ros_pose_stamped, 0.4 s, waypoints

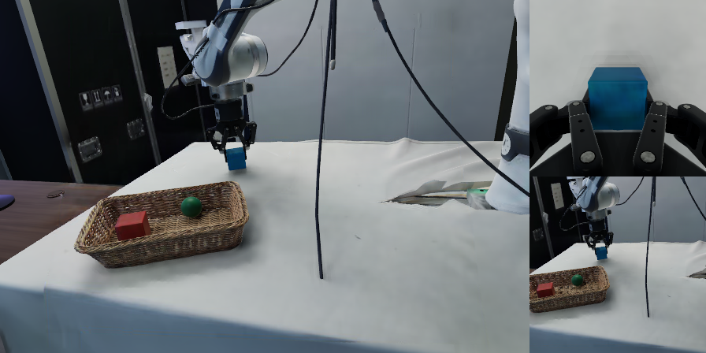R 648 -198 41, 0 -2 -100, -89 -45 1, 51. Camera 273 653 350, 30 -88 -38, -95 -29 -9
pose: {position: {x: 0.6476, y: -0.1981, z: 0.0412}, orientation: {x: 0.851, y: -0.525, z: 0.002, w: 0.008}}
gripper: {position: 0.0506}

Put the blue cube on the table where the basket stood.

pose: {position: {x: 0.6491, y: -0.1970, z: 0.0309}, orientation: {x: 0.851, y: -0.525, z: 0.003, w: 0.004}}
gripper: {position: 0.0186}
